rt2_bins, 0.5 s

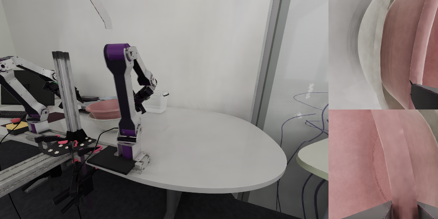R 247 -111 153, 9 80 -60, -7 -59 -80, 15. L 184 213 148, 28 -69 -67, 25 -62 75, 68. Camera -372 -583 348, 90 36 -27, 37 -93 0

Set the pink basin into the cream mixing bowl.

0 128 128 118 128 128 127 255 128 128 128 128 128 128 59
